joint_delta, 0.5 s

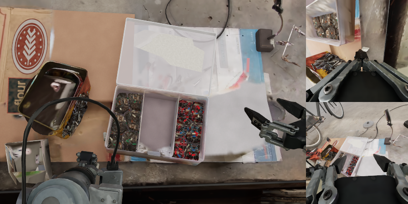R joints -65 20 6 108 79 -17 2, 503 -262 225, 70 41 -59, 32 -91 -26, 83. L joints 60 -73 4 -95 71 28 62, 432 76 12, 41 -10 -91, -90 7 -42, 0. Camera 292 2 849, 33 -8 -94, -1 -100 8

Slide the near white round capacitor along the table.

R500500500500500500500499 L511491489493518493514500
